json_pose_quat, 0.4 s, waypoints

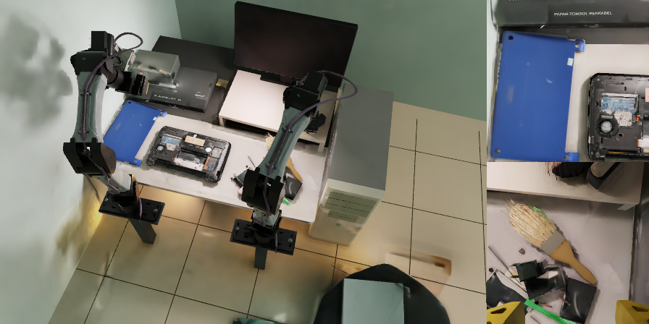R 271 -273 279, 40 2 -92, 5 -100 0, 46. L 275 276 306, 47 -1 -88, 1 -100 1, 94. Camera -473 -274 1284, 49 12 -86, 23 -97 0
{"right": {"position": [0.271, -0.273, 0.279], "rotation": [0.006, -0.978, -0.026, -0.205], "gripper": 0.046}, "left": {"position": [0.275, 0.276, 0.306], "rotation": [0.004, 0.970, 0.005, 0.242], "gripper": 0.094}}

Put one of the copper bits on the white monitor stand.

{"right": {"position": [0.221, -0.268, 0.188], "rotation": [0.020, -0.951, -0.274, -0.143], "gripper": 0.021}}
